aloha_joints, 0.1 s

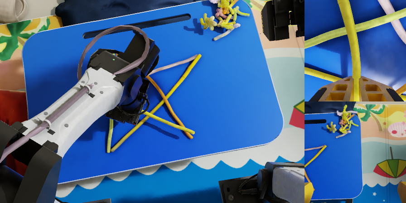R joints -12 76 97 -84 -5 -11, 269 -271 303, 46 -1 -89, 1 -100 1, 94. L joints -39 98 61 -52 1 -100, 231 44 38, 2 -3 -100, 88 -47 3, 3. Camera 5 2 847, 28 -1 -96, -15 -99 -4
[-0.678, 1.706, 1.068, -0.904, 0.015, -1.748, 0.03, -0.209, 1.323, 1.698, -1.471, -0.085, -0.190, 1.00]

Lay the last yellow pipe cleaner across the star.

[-0.673, 1.733, 1.029, -0.885, 0.013, -1.743, 0.00, -0.209, 1.323, 1.698, -1.471, -0.085, -0.190, 1.00]
